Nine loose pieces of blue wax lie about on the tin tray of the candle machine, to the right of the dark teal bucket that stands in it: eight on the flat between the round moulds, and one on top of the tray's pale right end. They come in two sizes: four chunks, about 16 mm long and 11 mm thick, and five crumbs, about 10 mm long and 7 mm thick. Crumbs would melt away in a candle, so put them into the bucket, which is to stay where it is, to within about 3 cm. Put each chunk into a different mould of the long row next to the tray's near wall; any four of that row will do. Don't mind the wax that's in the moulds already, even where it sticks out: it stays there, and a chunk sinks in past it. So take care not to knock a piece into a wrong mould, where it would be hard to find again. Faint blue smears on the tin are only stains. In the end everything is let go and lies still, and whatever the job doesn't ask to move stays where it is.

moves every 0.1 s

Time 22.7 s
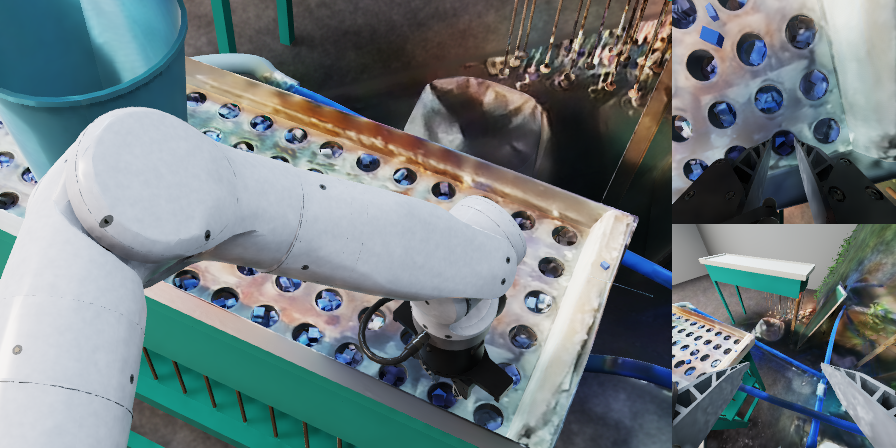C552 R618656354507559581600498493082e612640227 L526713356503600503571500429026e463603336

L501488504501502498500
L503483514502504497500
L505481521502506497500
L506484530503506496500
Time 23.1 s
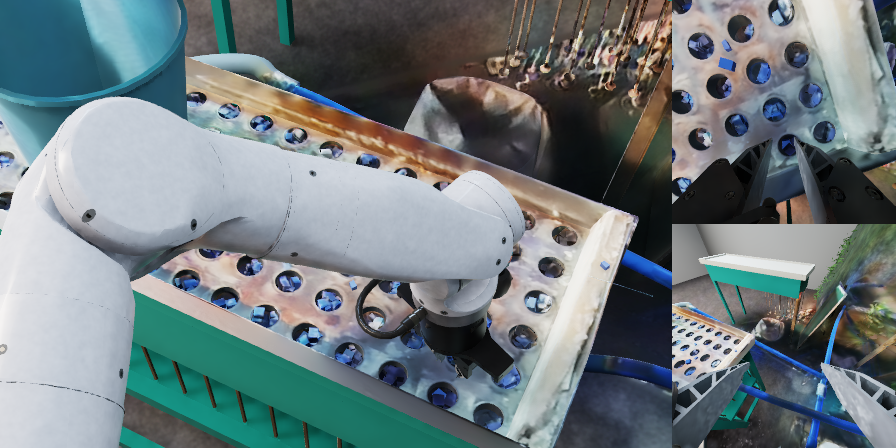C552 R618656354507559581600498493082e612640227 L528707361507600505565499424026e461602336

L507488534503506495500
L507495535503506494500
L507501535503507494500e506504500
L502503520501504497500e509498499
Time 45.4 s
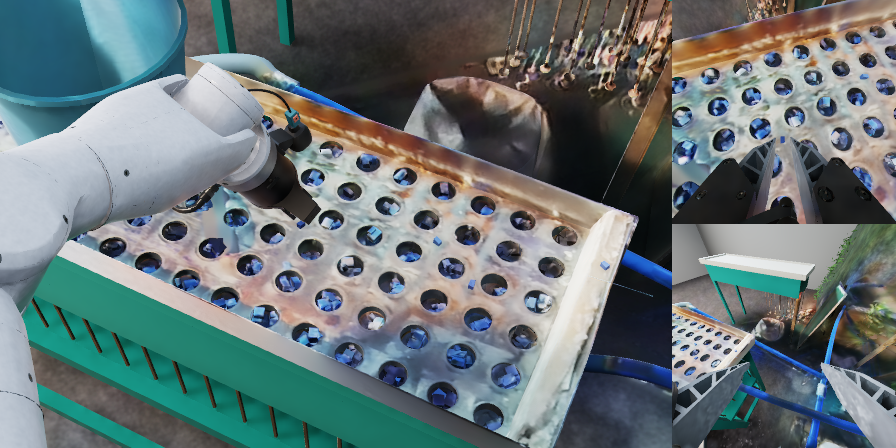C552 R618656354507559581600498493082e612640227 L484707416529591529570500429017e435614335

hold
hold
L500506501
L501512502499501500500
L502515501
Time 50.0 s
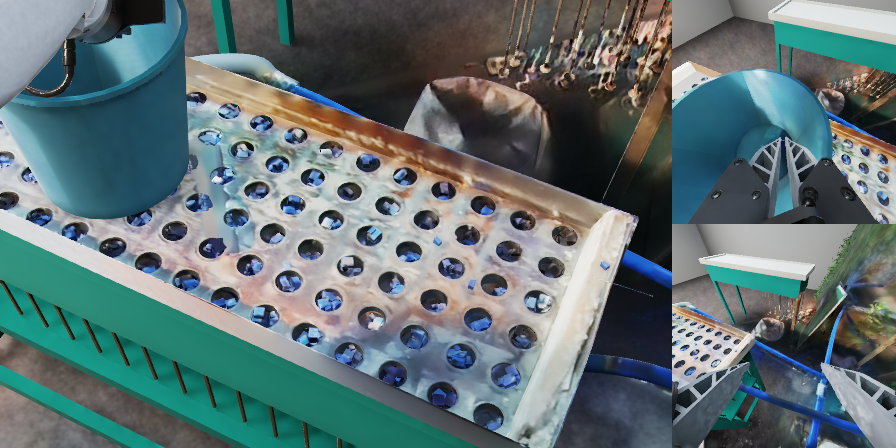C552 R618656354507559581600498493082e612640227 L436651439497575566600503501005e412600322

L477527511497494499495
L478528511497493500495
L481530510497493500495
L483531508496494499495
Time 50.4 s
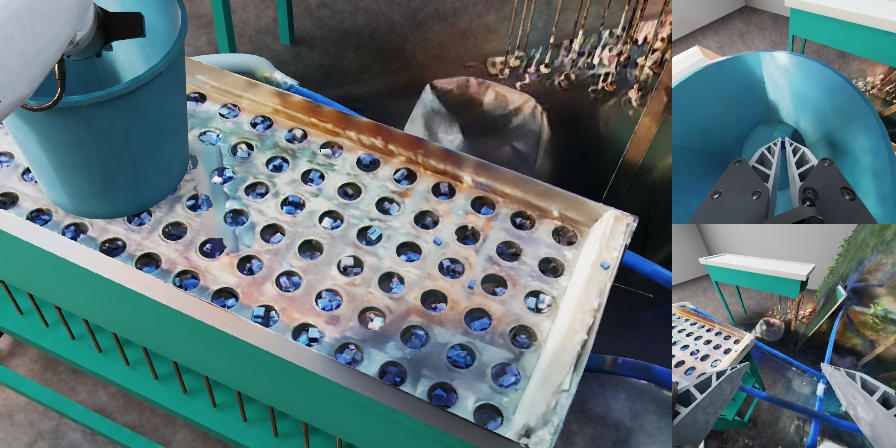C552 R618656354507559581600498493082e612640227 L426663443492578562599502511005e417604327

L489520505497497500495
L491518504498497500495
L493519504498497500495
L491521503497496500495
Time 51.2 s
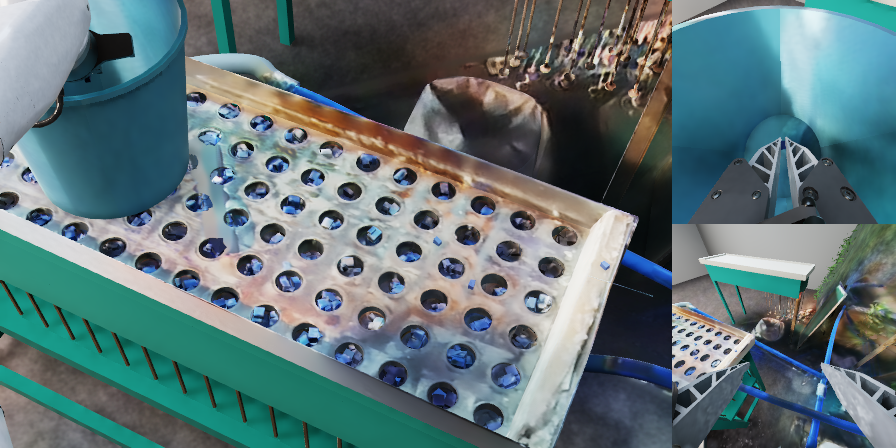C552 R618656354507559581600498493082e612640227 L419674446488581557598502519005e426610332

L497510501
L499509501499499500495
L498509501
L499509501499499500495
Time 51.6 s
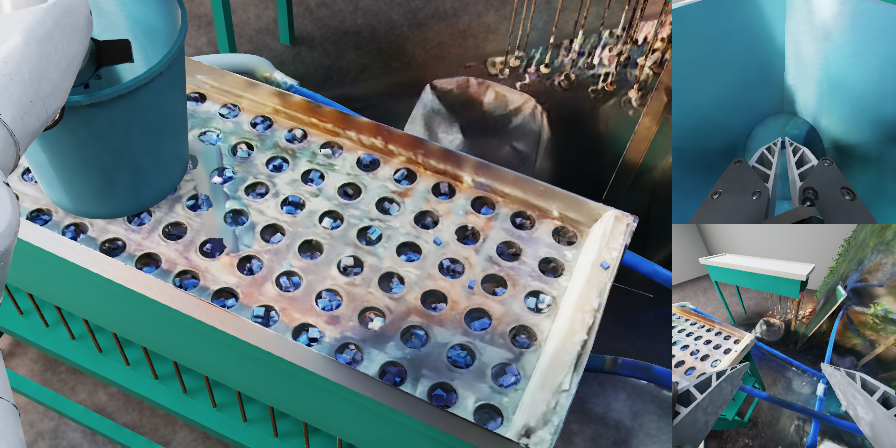C552 R618656354507559581600498493082e612640227 L418677446487582556598503520005e429612333

L498509501
L500506500499499500516
L500503500499499500516
L501501500500500500512
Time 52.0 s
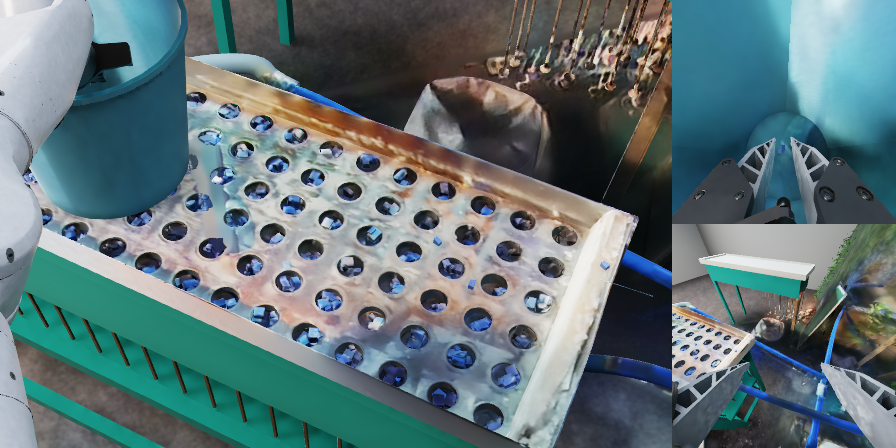C552 R618656354507559581600498493082e612640227 L418678446486583554598503521019e432614334

L502501500
hold
hold
hold
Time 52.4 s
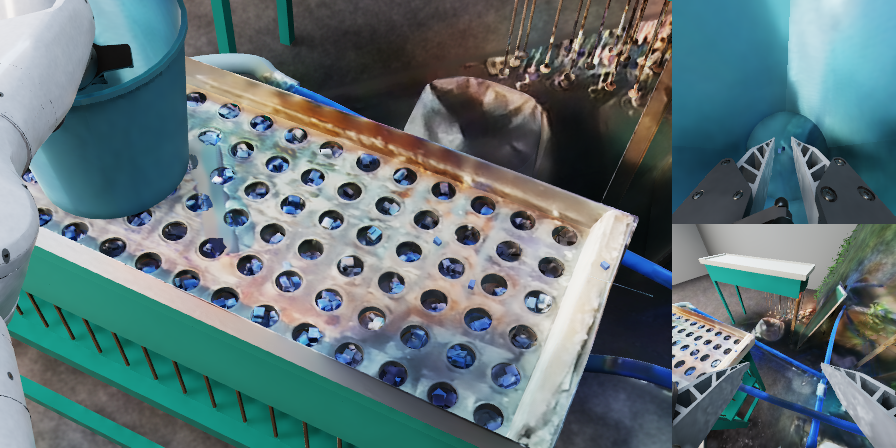C552 R618656354507559581600498493082e612640227 L418679446486583554598503521019e431614334

hold
hold
hold
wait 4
L506489499502502500500
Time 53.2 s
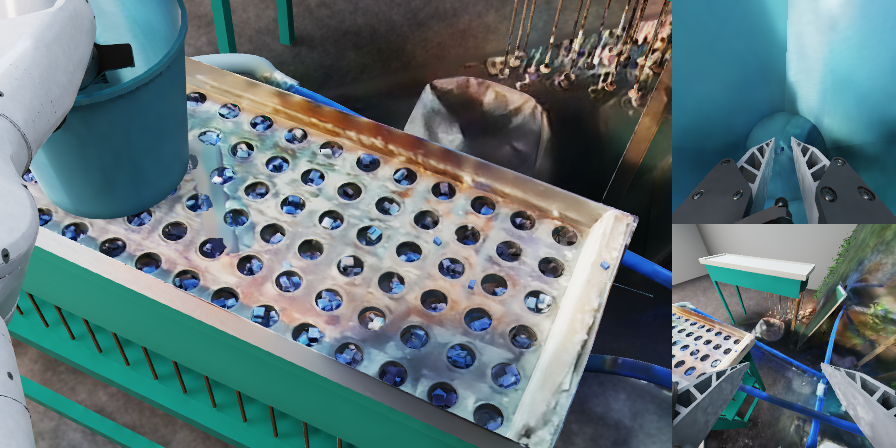C552 R618656354507559581600498493082e612640227 L418678446486582555598503520019e430613333

L513477498504504500500
L524461496505507499500
L530453494506508499500
L536451492507509499500
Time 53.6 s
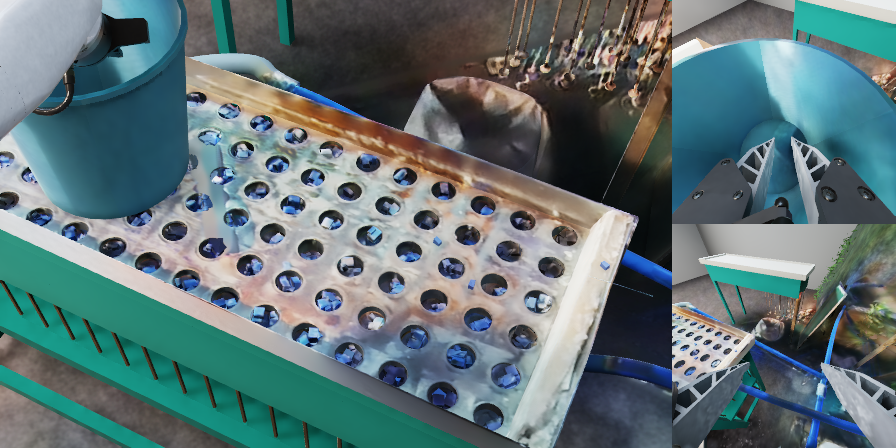C552 R618656354507559581600498493082e612640227 L428663444491578562599502512019e420605328

L538454490506510500500
L538463488504509501500
L537470487503508501500
L536483486502508500500
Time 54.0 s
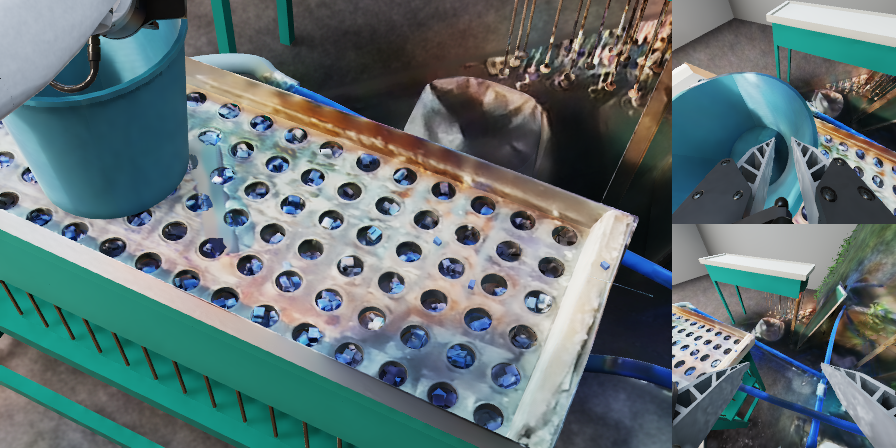C552 R618656354507559581600498493082e612640227 L443650440498574567600503500019e415600325

L534490486501507500500
L532499485500506501500
L533504486501506501500
L533511486500507502500
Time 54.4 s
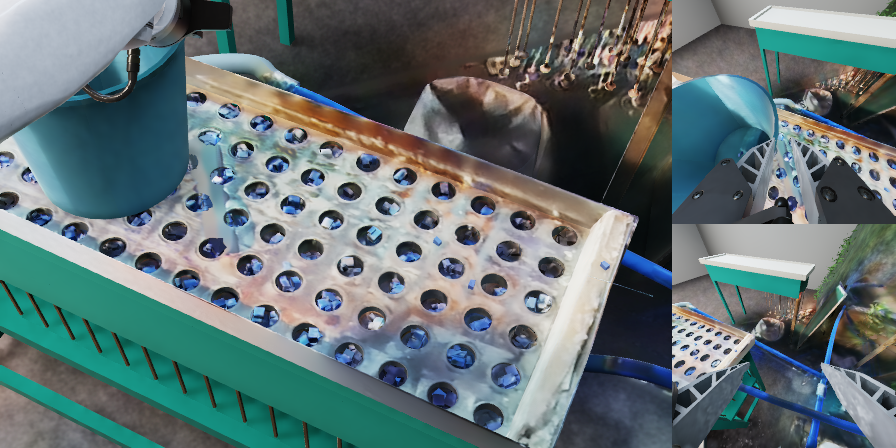C552 R618656354507559581600498493082e612640227 L455649436502573568600504493019e415599324

L531515486499507502500
L531520487498507502500
L530523487498507502500
L529524488498507502500
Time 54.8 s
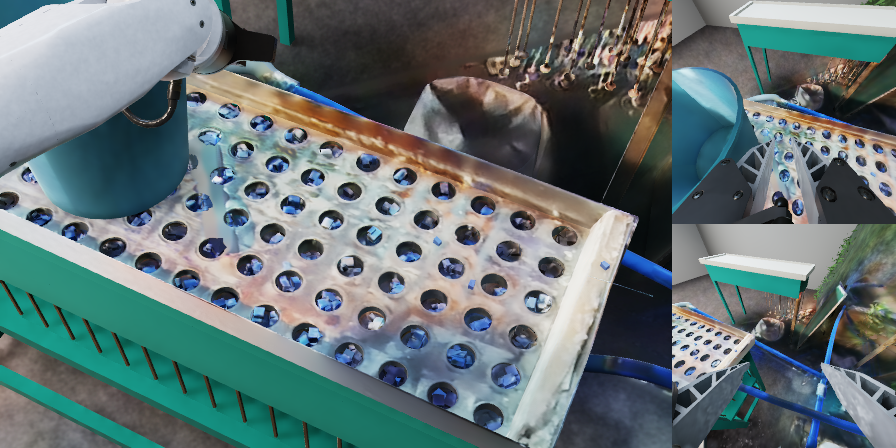C552 R618656354507559581600498493082e612640227 L468655431508574566598505483019e417600325

L529525488498507502500
L529526489497508502500
L529527489496508502500
L527527490496507502500e512512508
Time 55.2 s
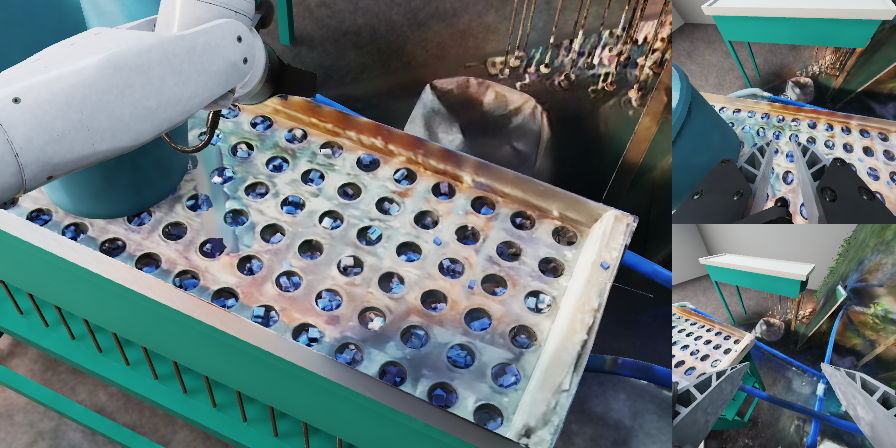C552 R618656354507559581600498493082e612640227 L480664427513577563596506472019e421601328

L527526490497507502500e513513508
L528527490496507501500
L528526490496508501500
L527526491496508502500
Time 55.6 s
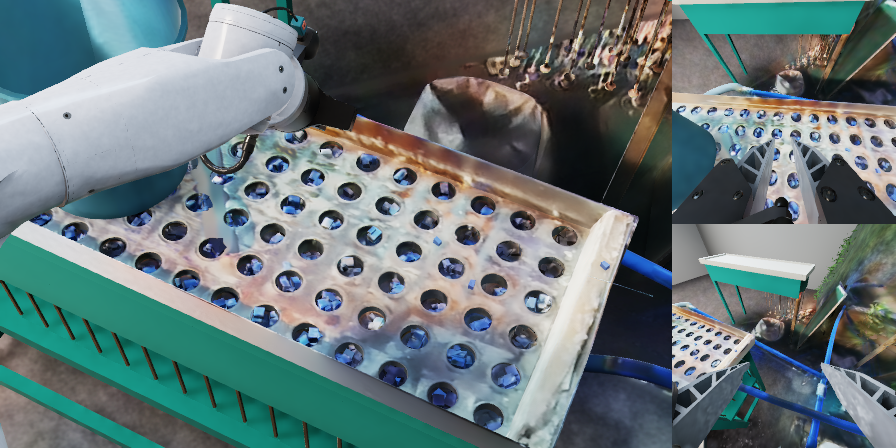C552 R618656354507559581600498493082e612640227 L490672424518579558593505464019e425605331

L526528490496507502500
L527528490496507502500
L526527490495508502500
L526527490495508502500
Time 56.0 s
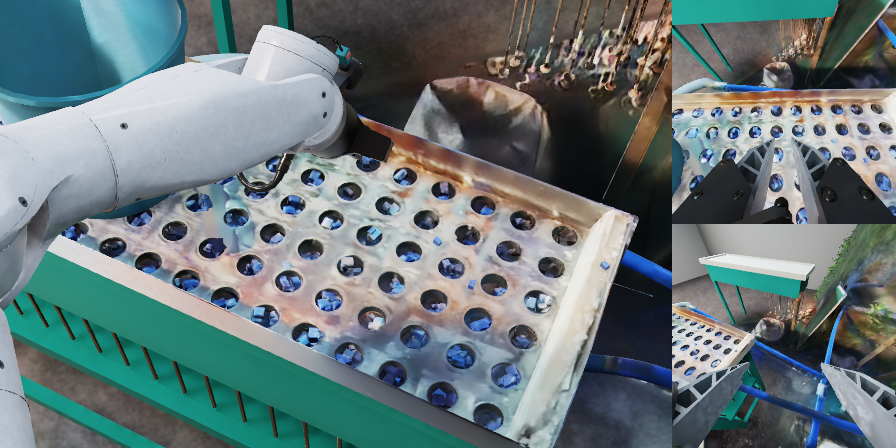C552 R618656354507559581600498493082e612640227 L502683420523583551588504452019e434608334

L525527490496508502500
L526528488496508502500
L525527488496508501500
L525527488496508501500
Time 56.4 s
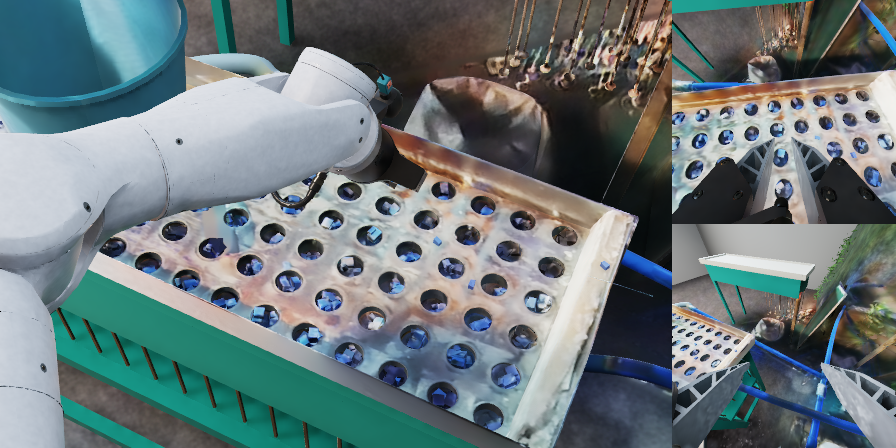C552 R618656354507559581600498493082e612640227 L513692416528585544582502443019e442611336

L524528488496508502500
L515519492497505502500
L512517492498504501500
L513516493498505501500
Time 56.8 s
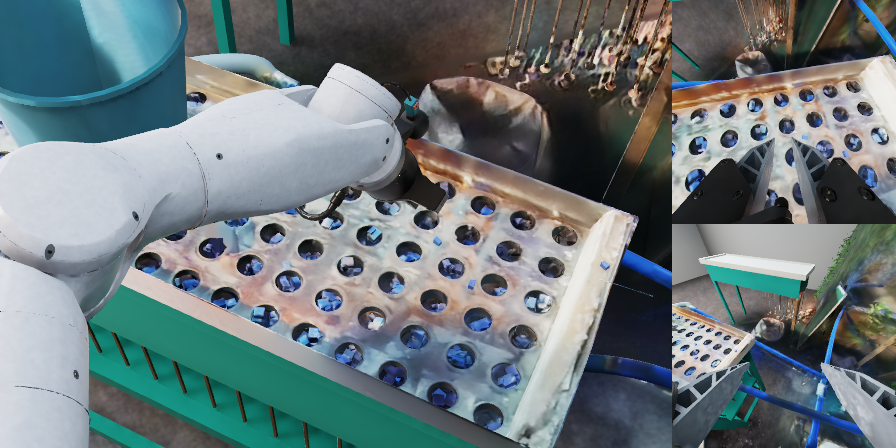C552 R618656354507559581600498493082e612640227 L519698414530587539578501437019e448614337

L515519490498506501500
L508512495499503501500
L505511495499502501500
L506510495499503500500
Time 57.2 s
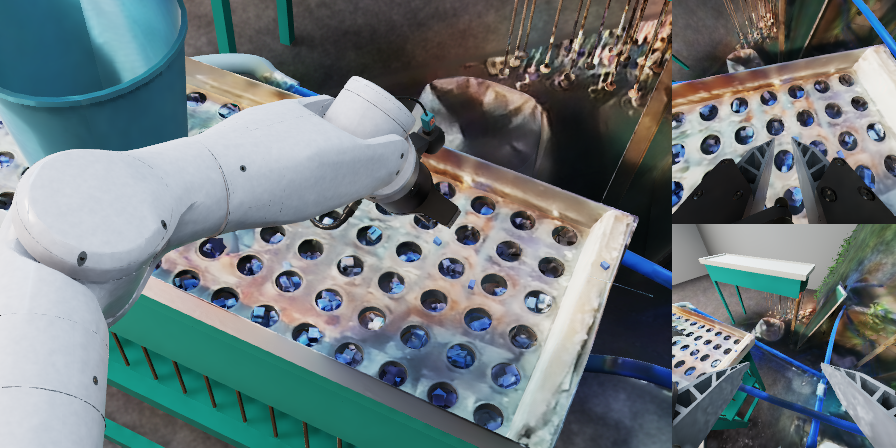C552 R618656354507559581600498493082e612640227 L524702411533588535574500433019e452616338

L507511494499503500500
L505509496
L505508496500502501500
L505508496
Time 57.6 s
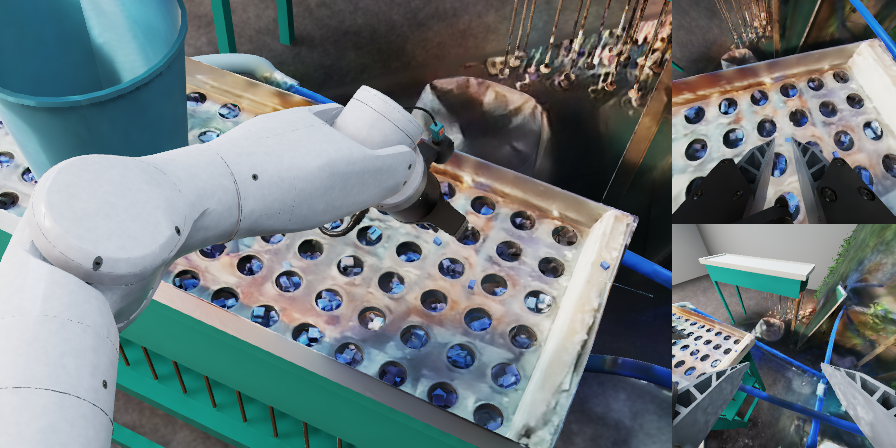C552 R618656354507559581600498493082e612640227 L527705410534588534572500431020e454618337

L504508496499502501500
L504509496
L502507498
L500505498
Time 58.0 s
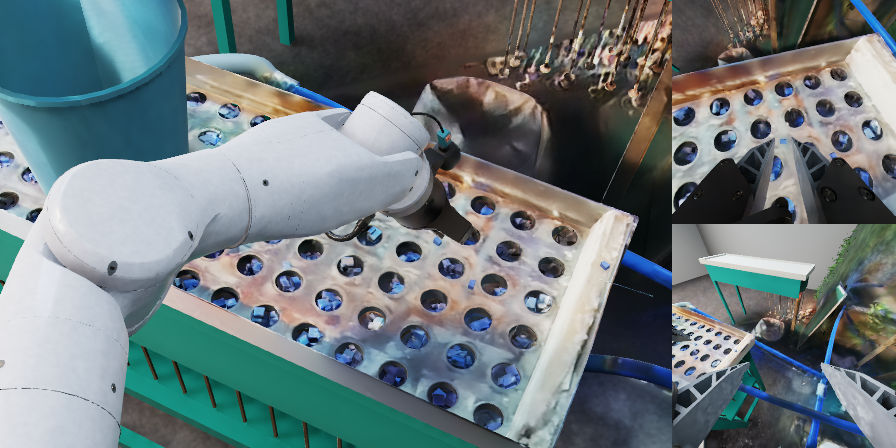C552 R618656354507559581600498493082e612640227 L528707409534588533571499430020e456619337

L499503499
L499503499
L499503499
L499503499
L499502499
hold
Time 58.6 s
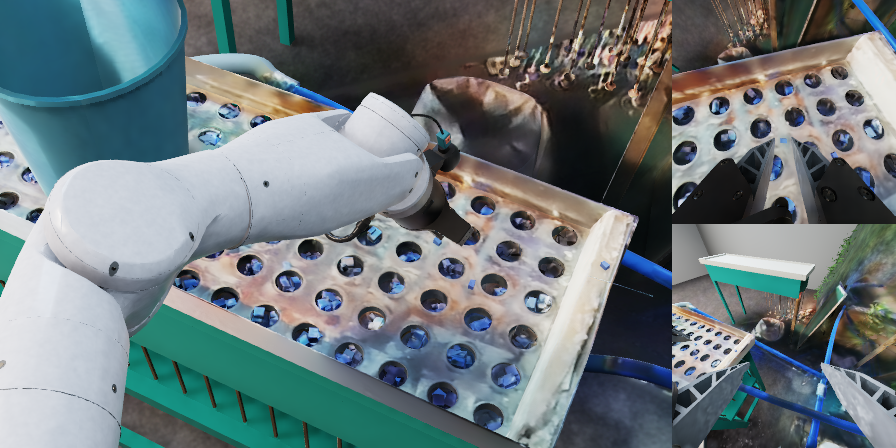C552 R618656354507559581600498493082e612640227 L528707409533588533571499430020e457619337

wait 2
L501506500500502500500
L502512501
L502516502
L502515502
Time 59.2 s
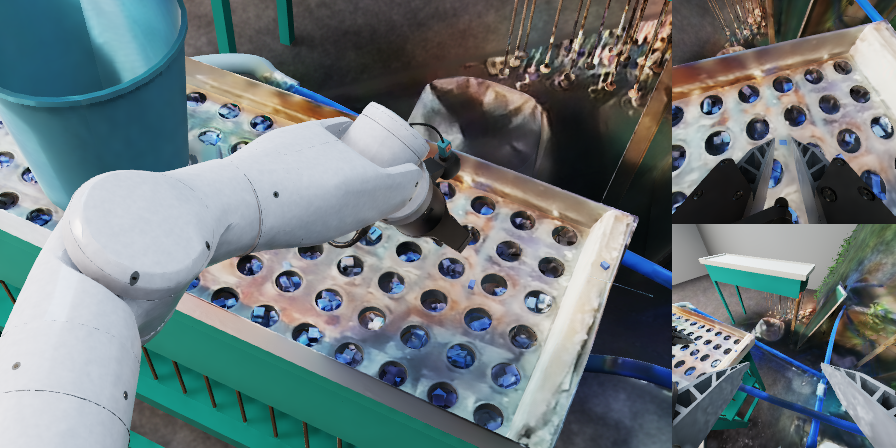C552 R618656354507559581600498493082e612640227 L529711410534588532570499428020e459621337

L502511502
L501507501
L501503501500501500480
L500500501500501500480
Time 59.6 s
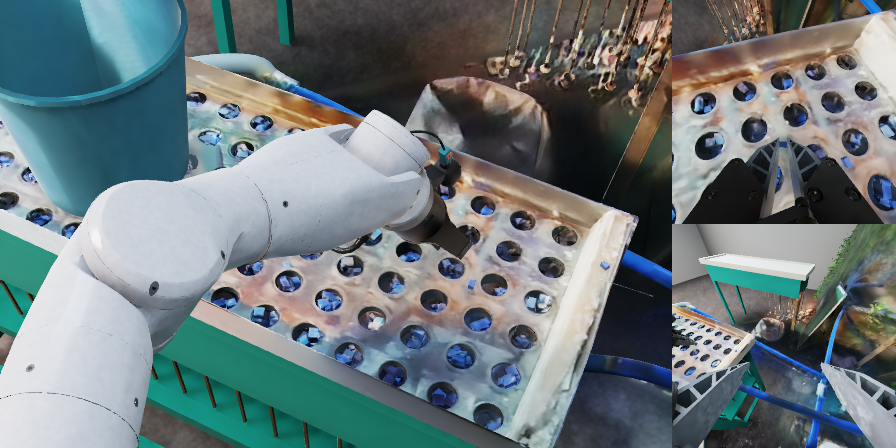C552 R618656354507559581600498493082e612640227 L529714410534588532569499428009e461623337

L500499501501500500492
L500499500500500500492
L500499500500500500492
L497482498
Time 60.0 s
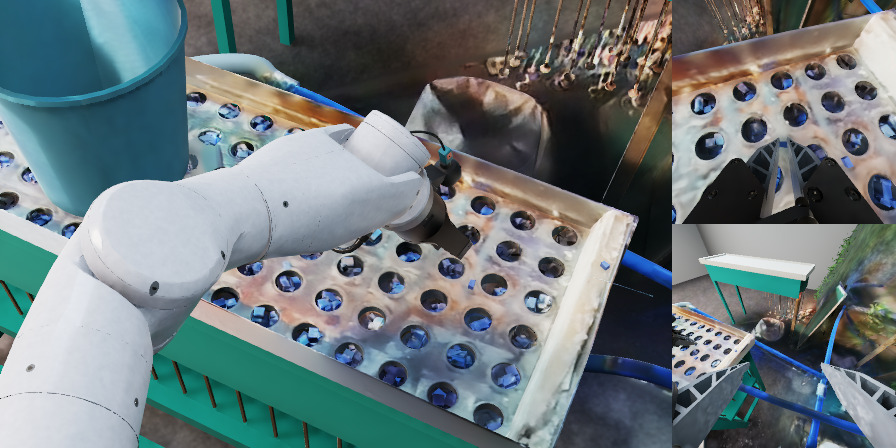C552 R618656354507559581600498493082e612640227 L529714409534589532569500428009e460623337

L494464496
L496469499
L499486501
hold
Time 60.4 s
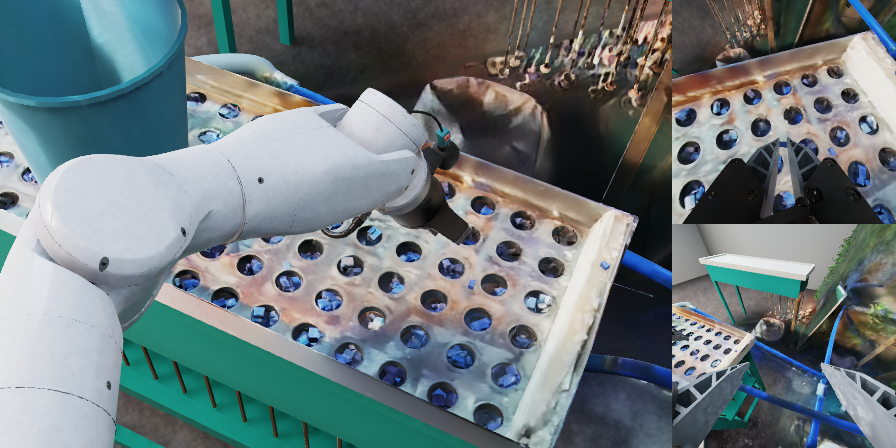C552 R618656354507559581600498493082e612640227 L528705409534588532569500428009e455617337

hold
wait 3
L491493505501496500492
L482486510501491500492
L470475517504487499492
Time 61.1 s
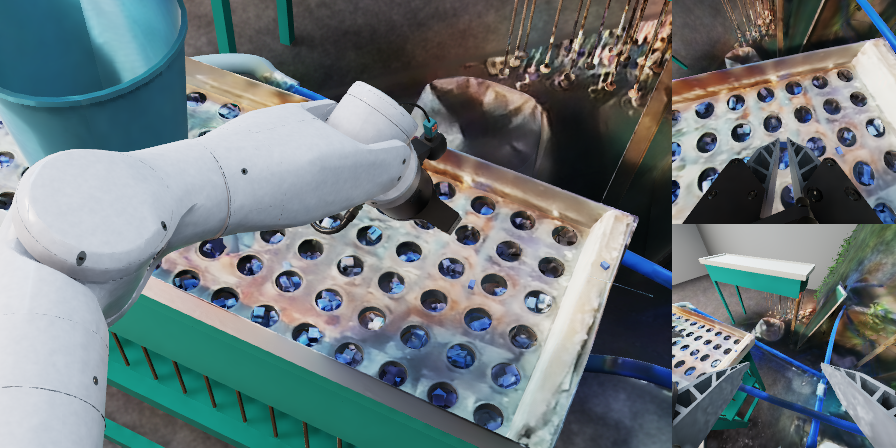C552 R618656354507559581600498493082e612640227 L524703410531588535574501432009e452616338

L464468520506485498492
L460465521507484498492
L460464520508484498492
L461464518508485498492
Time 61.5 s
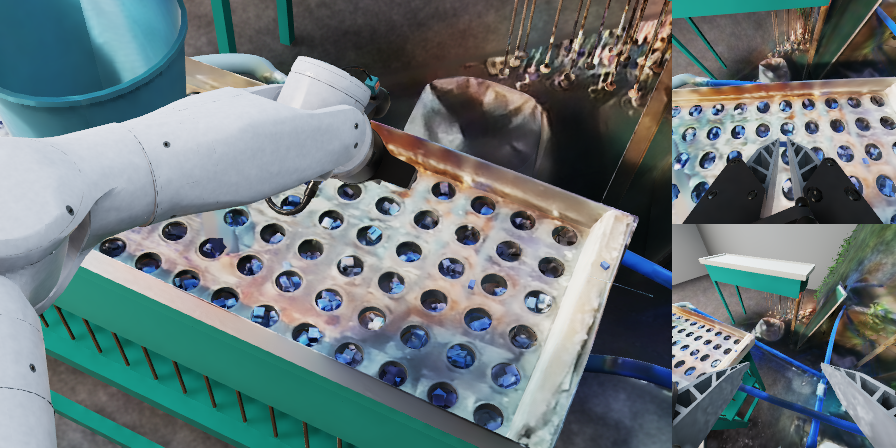C552 R618656354507559581600498493082e612640227 L506689419521583552588506454009e437610335

L461463518507486498492
L461462519507487497492
L461462519507487497492e473497491
L460463518506487497492e476499491
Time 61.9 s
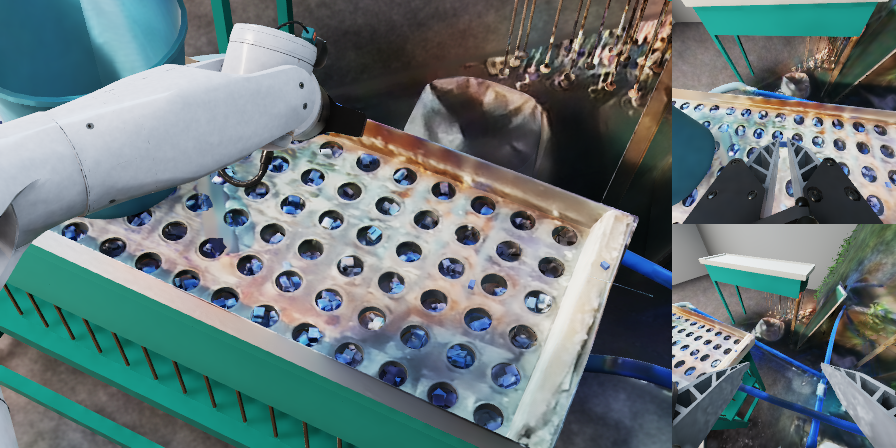C552 R618656354507559581600498493082e612640227 L489674426512577563596507472009e427607332

L461464517504488497492
L460464517503488497492
L460462519503489497492
L460466519501490498492
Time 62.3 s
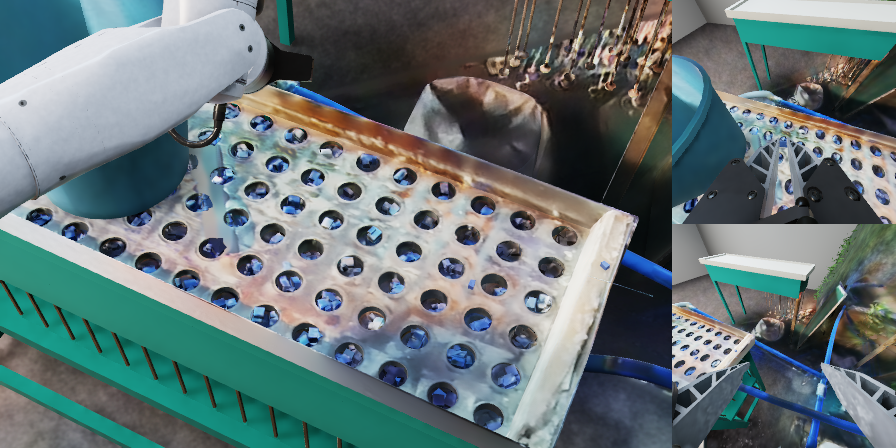C552 R618656354507559581600498493082e612640227 L473660432505575566599505487009e421605329

L461469518500490498492
L466475516500492498492
L469480515500493499492
L469485514499494499492
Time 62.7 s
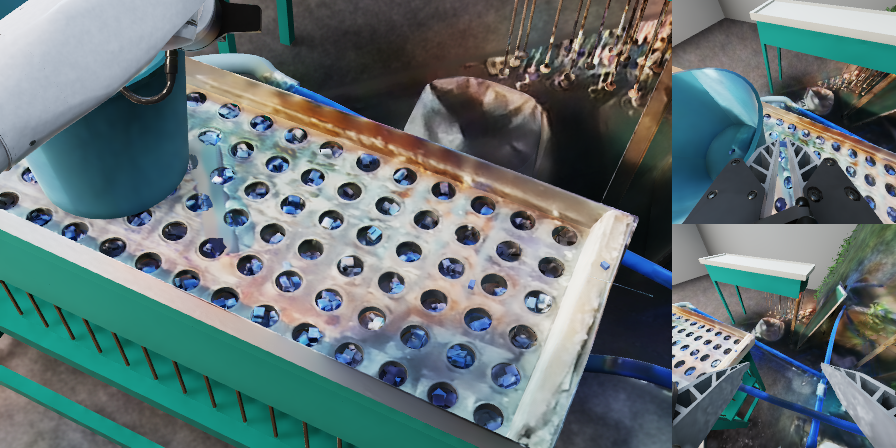C552 R618656354507559581600498493082e612640227 L461652437499575566600503497009e420603328

L470487515499495499492
L470493515499495499492
L469497514499495499492
L468505512498495500492
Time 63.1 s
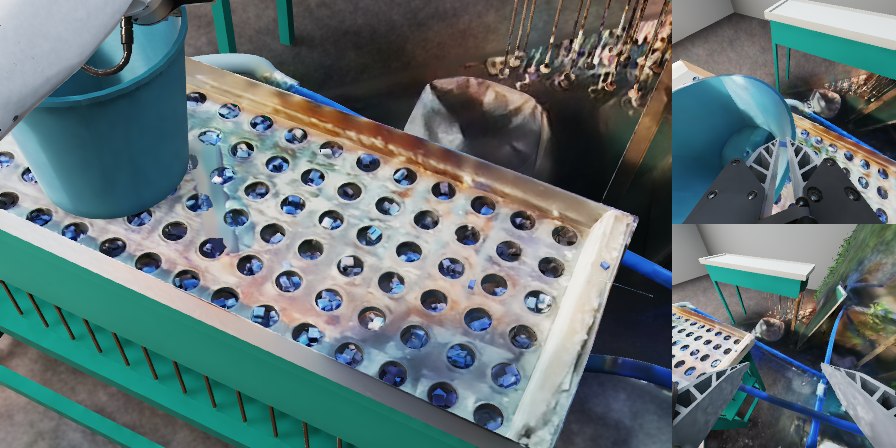C552 R618656354507559581600498493082e612640227 L447648443496576564600501505009e421602328

L468512511497495500492
L471520509497495500492
L472523508497495501492
L474527506497496501492
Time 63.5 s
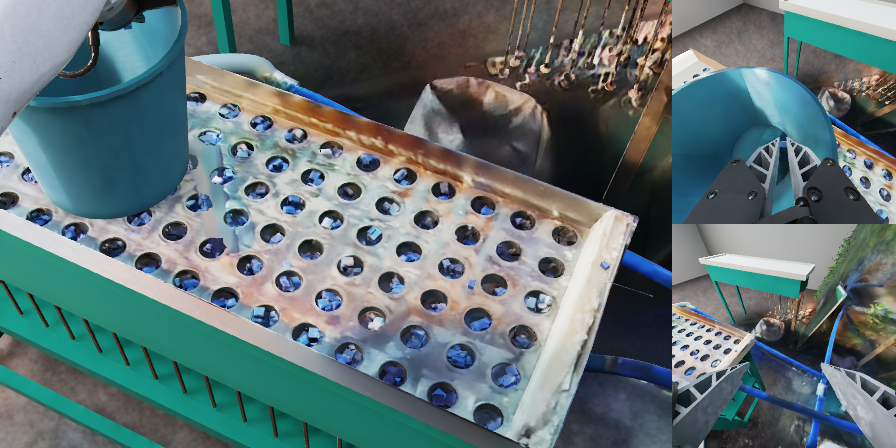C552 R618656354507559581600498493082e612640227 L435655446492579561599501511009e424604330

L476528504497497501492
L477530502497497501492
L479531502497497500492
L488520501498498500492
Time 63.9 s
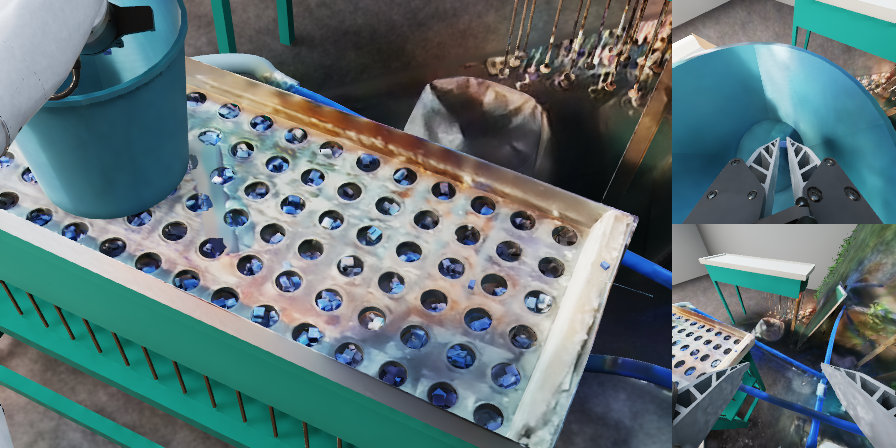C552 R618656354507559581600498493082e612640227 L427665447490581558599501515009e427608332

L489518500498498501492
L490519500
L488522499498498501492
L492514499
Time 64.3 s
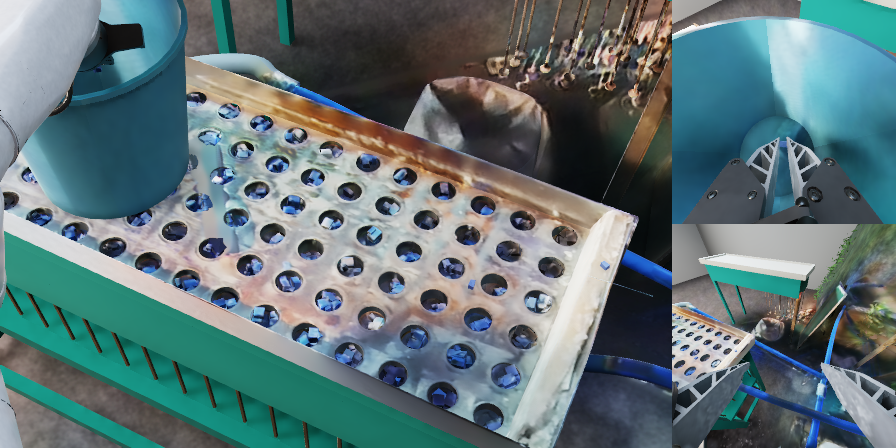C552 R618656354507559581600498493082e612640227 L423672447489582556599502517009e428611333

L496511500
L496511500
L495512499499500501492
L496510499e508503503
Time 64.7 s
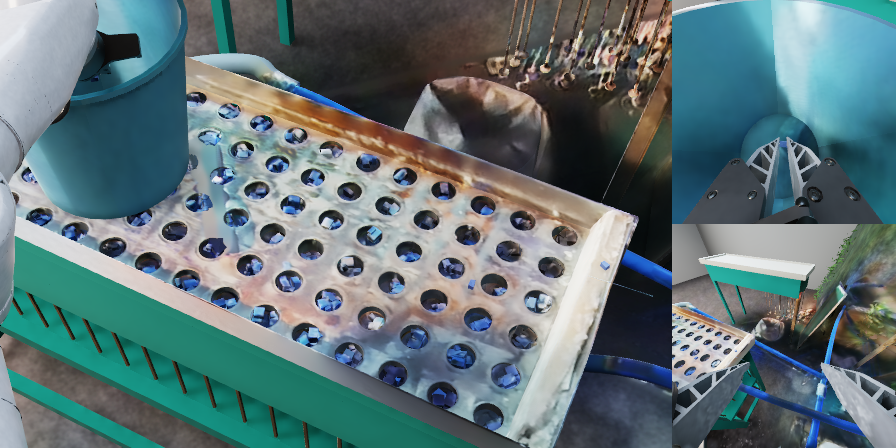C552 R618656354507559581600498493082e612640227 L422676446489582556598501517009e430613333

L496509500499499501492
L495507501
L497508500
L497508499
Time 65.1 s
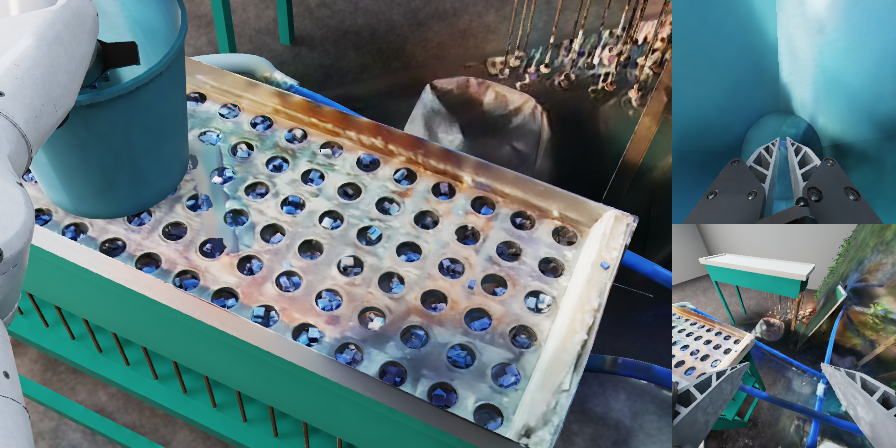C552 R618656354507559581600498493082e612640227 L420678446488583555598502518009e431614334

L498505500499500500514
L498503500499500500510e506503502
L500502500500500501507
hold
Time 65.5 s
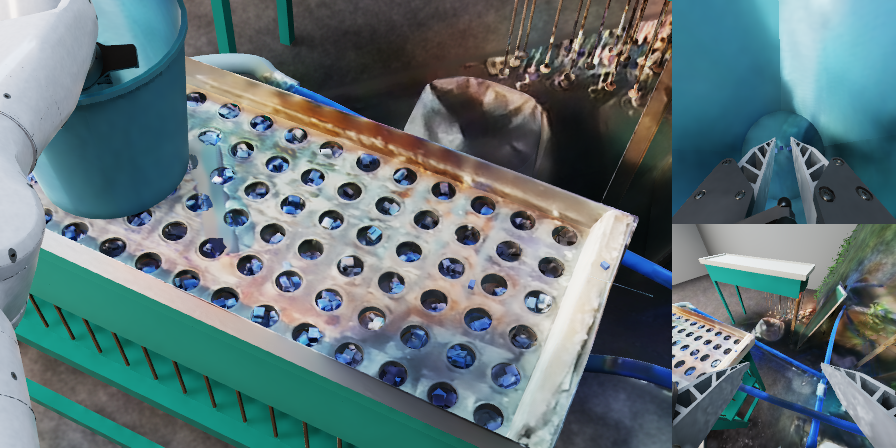C552 R618656354507559581600498493082e612640227 L420679446488583554598503518018e433614334

hold
hold
hold
hold
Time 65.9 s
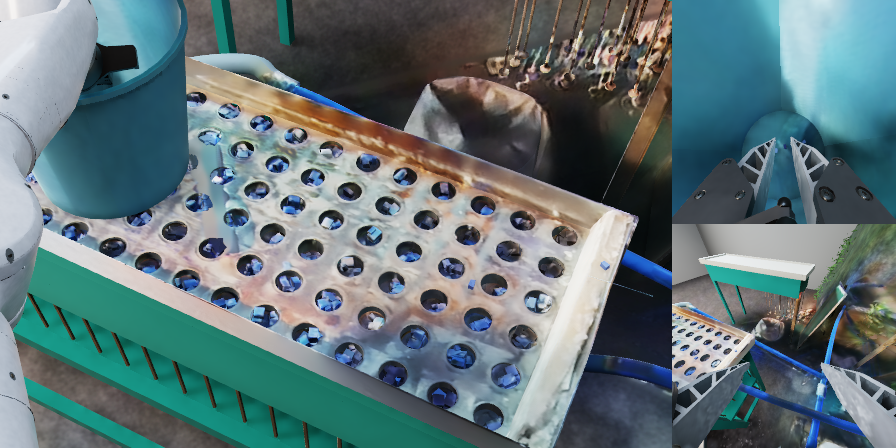C552 R618656354507559581600498493082e612640227 L420679446488583554598503518018e431614334

hold
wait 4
L504488499502501500500
L509475497504503500500
L519459494506505498500
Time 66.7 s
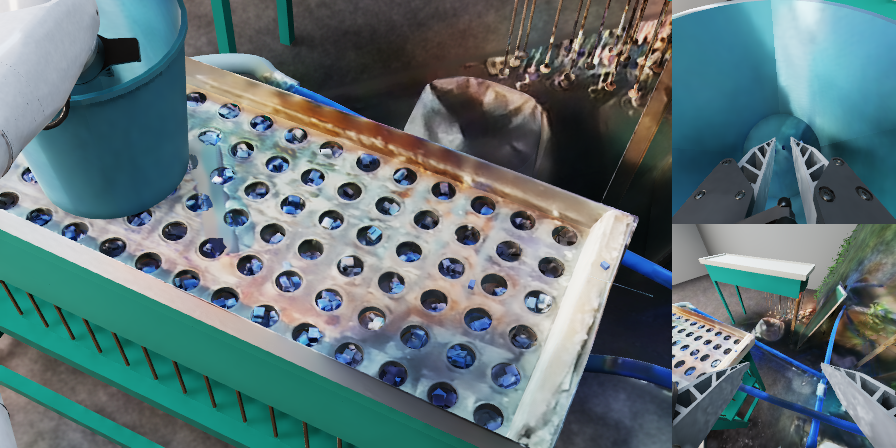C552 R618656354507559581600498493082e612640227 L422673445488581558599503516018e426610331

L525450492506506499500
L534449490505507499500
L538452489504507499500
L537465488503506499500
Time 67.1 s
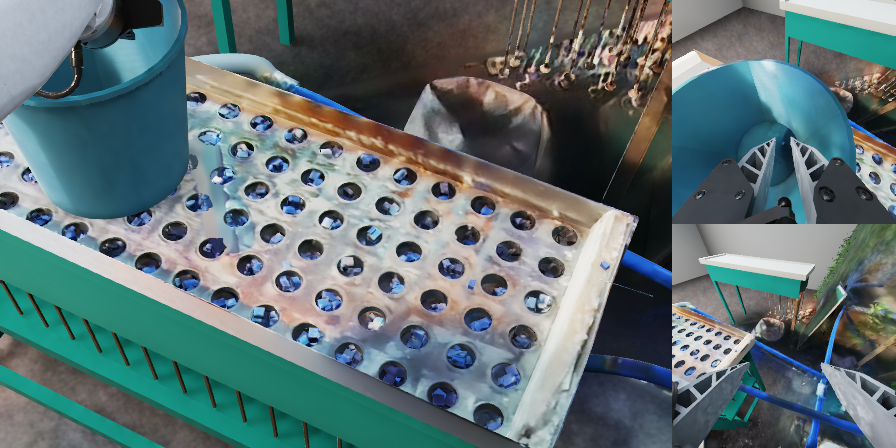C552 R618656354507559581600498493082e612640227 L434655441493577563600503508018e417602326

L534475489502505500500
L523486492501503500500
L524490492500503500500
L529493489500503500500
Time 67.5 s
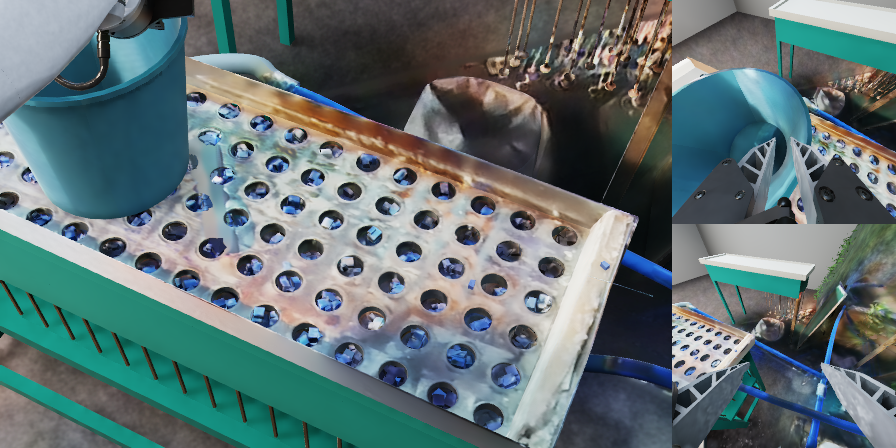C552 R618656354507559581600498493082e612640227 L443650438495577564600503505018e416600325

L536496487499505500500
L537500486499505500500
L535505486499504501500
L536508485498504501500
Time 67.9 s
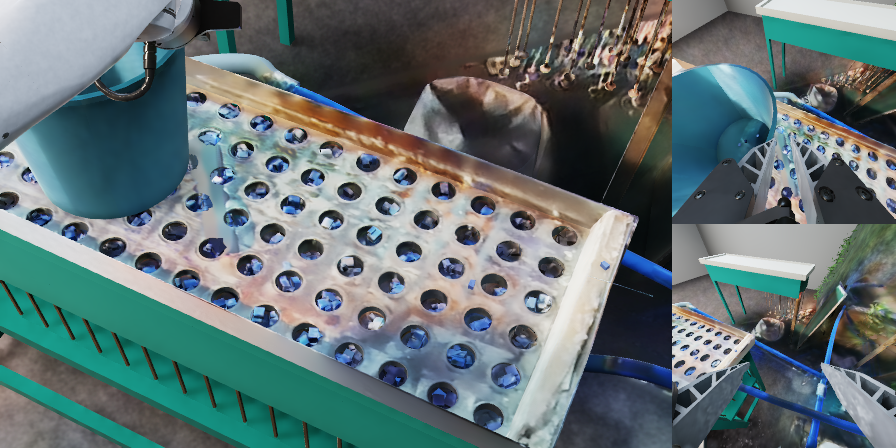C552 R618656354507559581600498493082e612640227 L458650433498578563600504499018e418599326

L535512485498505501500
L533515485498505501500
L531518484497504501500
L531519485496504501500
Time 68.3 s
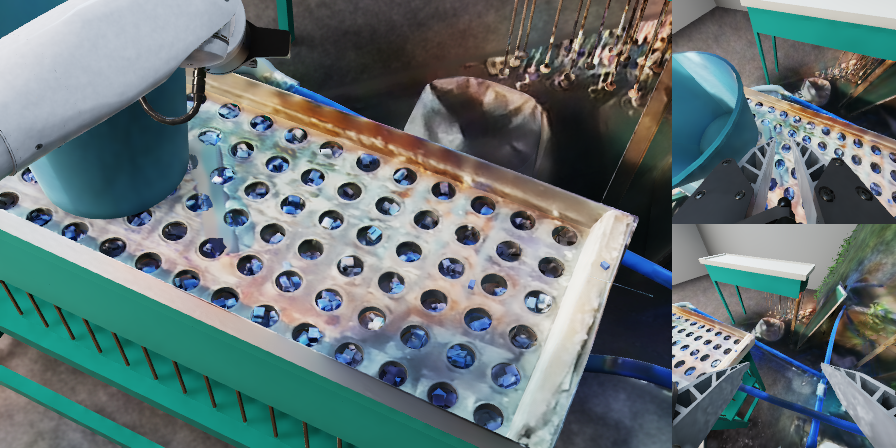C552 R618656354507559581600498493082e612640227 L470655427500579561600504494018e421600328

L531520485496504501500
L529521484496504501500
L529523484496505501500
L528523484496504501500
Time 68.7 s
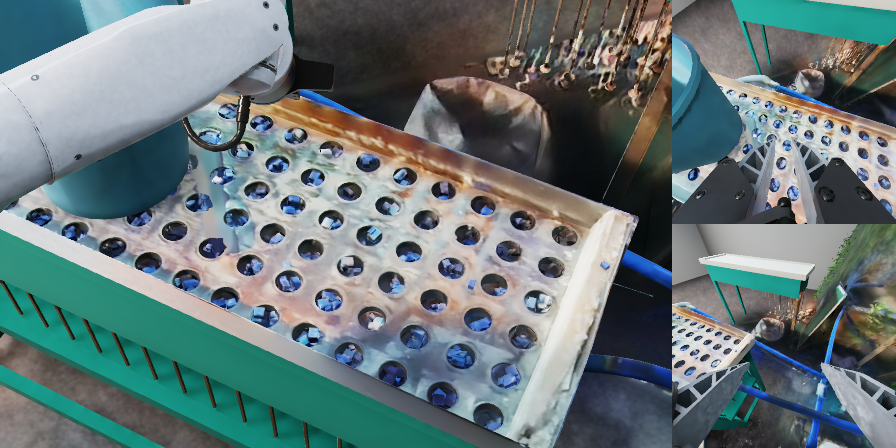C552 R618656354507559581600498493082e612640227 L482663422503582557599505488018e425601330

L528524484496504501500
L528524484495504501500
L527525483495504501500
L526524485496504501500e514512506
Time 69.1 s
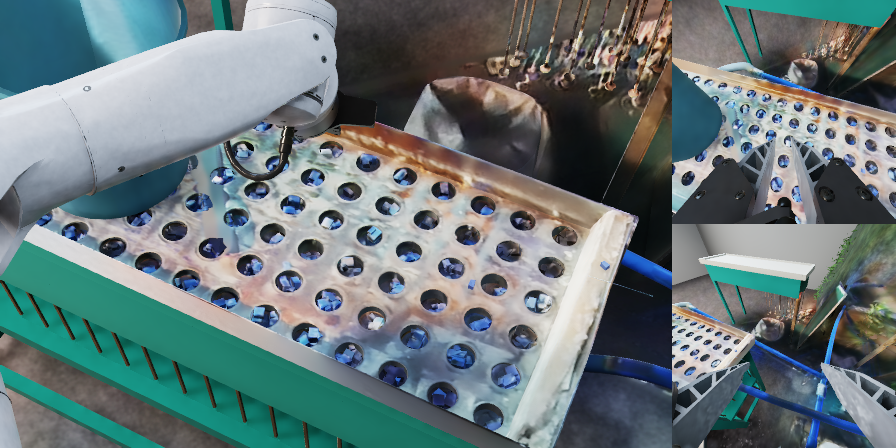C552 R618656354507559581600498493082e612640227 L491670417505585552599505484018e430602332

L525524484496504501500e514513506
L527524484495504500500
L527524484495504500500
L527524484496504500500
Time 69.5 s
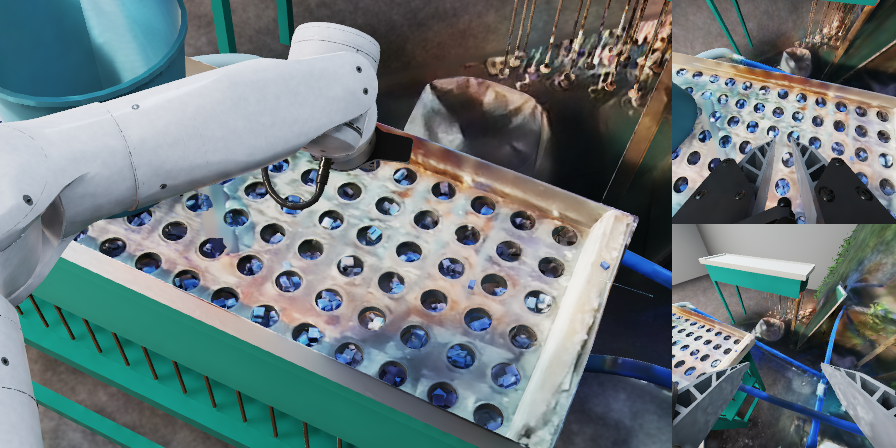C552 R618656354507559581600498493082e612640227 L501679411507588547597504478018e436606335

L527524484496503500500
L527524484495503501500
L527524484496504501500
L527524484496504500500
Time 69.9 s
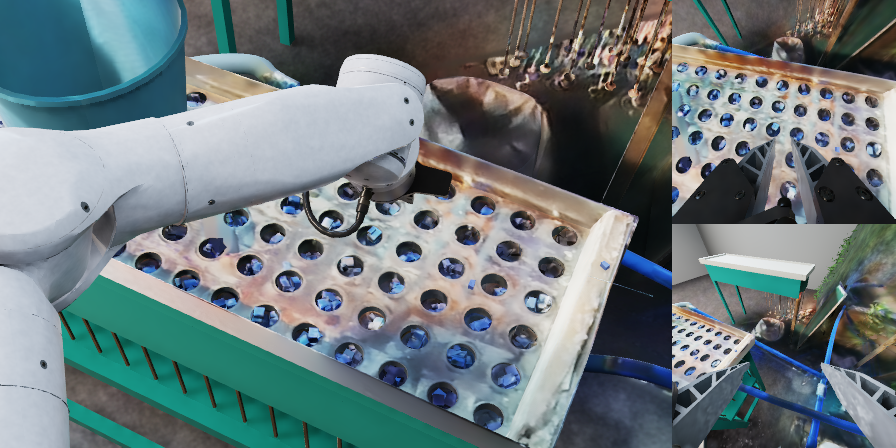C552 R618656354507559581600498493082e612640227 L512688406508590542596504473018e443610337

L526524484496504500500
L526523484496504500500
L527523484496504501500
L527524484497503501500e523518500
